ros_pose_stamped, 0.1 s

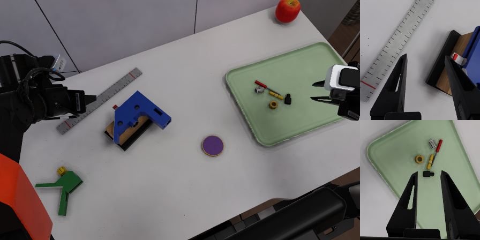R 237 -301 199, 60 26 -76, 73 -57 38, 25. L 482 177 117, 39 -53 -76, -56 -79 26, 43. Camera 91 90 687, 38 -17 -91, -40 -92 0
right_pose: {position: {x: 0.2372, y: -0.3006, z: 0.1995}, orientation: {x: 0.814, y: 0.465, z: 0.346, w: 0.036}}
right_gripper: {position: 0.0249}
left_pose: {position: {x: 0.4825, y: 0.1772, z: 0.1173}, orientation: {x: 0.906, y: -0.241, z: 0.270, w: 0.218}}
left_gripper: {position: 0.0428}

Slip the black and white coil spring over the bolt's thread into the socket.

right_pose: {position: {x: 0.2756, y: -0.3036, z: 0.1813}, orientation: {x: 0.811, y: 0.510, z: 0.288, w: -0.011}}
right_gripper: {position: 0.0248}
left_pose: {position: {x: 0.4956, y: 0.1901, z: 0.1043}, orientation: {x: 0.875, y: -0.311, z: 0.292, w: 0.230}}
left_gripper: {position: 0.0436}
